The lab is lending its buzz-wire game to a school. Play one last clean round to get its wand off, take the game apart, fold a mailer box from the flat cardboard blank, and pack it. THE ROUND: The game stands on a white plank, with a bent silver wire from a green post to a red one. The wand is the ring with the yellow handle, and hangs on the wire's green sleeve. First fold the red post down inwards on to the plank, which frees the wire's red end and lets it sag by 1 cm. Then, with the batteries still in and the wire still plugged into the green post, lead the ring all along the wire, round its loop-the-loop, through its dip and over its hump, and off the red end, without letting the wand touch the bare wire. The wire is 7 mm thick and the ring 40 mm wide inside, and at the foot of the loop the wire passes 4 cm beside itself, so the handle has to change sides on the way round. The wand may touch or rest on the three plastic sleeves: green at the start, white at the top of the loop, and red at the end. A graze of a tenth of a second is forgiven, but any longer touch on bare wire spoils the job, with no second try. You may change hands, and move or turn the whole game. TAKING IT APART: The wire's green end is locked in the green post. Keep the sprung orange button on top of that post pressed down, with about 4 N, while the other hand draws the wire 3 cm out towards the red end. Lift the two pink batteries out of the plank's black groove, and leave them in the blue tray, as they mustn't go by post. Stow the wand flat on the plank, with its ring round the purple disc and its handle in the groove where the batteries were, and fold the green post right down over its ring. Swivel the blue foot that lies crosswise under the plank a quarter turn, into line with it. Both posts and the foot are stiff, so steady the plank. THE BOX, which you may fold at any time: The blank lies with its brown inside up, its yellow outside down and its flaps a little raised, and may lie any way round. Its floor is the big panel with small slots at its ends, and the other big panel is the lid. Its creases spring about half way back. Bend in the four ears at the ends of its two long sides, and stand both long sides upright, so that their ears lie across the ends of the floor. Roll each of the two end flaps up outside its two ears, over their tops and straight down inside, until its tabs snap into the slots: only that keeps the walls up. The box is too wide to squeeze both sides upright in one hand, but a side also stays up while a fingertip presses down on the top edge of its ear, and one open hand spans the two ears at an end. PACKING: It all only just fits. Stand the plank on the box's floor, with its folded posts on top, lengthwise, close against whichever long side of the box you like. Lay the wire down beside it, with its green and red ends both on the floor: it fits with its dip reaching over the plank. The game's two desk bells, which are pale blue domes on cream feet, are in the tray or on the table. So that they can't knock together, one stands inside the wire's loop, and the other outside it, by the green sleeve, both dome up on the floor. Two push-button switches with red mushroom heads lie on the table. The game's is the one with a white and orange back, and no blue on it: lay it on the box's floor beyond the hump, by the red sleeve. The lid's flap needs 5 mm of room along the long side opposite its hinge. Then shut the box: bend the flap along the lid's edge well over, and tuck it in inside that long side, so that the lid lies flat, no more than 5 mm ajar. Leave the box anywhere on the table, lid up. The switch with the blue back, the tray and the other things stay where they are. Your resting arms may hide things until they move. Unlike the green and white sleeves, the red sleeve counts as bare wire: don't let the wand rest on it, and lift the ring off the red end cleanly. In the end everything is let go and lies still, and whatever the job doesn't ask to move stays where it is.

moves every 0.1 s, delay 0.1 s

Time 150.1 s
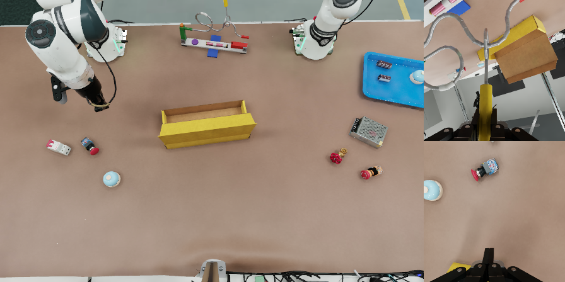C569 R401702361500600501468499595001e366591468 L511697492457519412582466453017e593600488

L509492496500498506490
L511491495501497508490
L513490494501497510490
L515490492501497511490
L517489491502497513490
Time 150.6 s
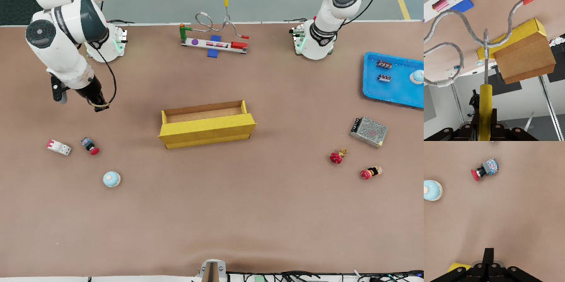C569 R401702361500600501468499595001e366591468 L513697492458518411586474455017e593600489

L519490489502497513490
L521489488502497514490
L521488488502497514490
L522487488503497514490
L522487488503497514490
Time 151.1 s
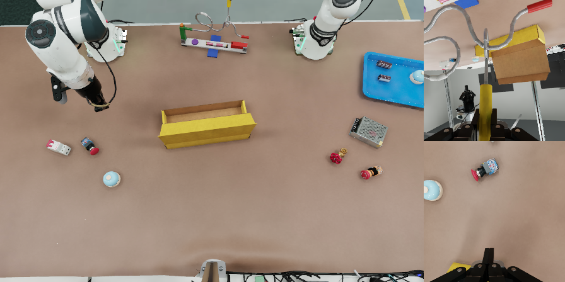C569 R401702361500600501468499595001e366591468 L517697490460516410590490458017e594599489

L522487488503498514490
L522488487503498515490
L522489487502498515490
L522490488503498515490
L522491488503498515490
